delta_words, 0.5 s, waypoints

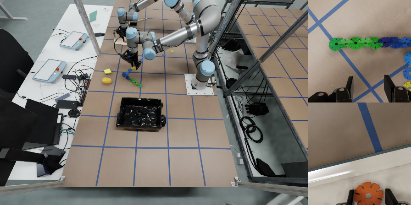R -281 1001 1346, 0 100 0, -94 0 35, 45. L -126 843 799, 0 100 0, -81 0 58, 44. Camera 1018, 4 88 48, 100 -5 0

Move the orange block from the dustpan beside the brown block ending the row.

R right 1 up 7 tipaway 0 close 11 L right 0 close 1
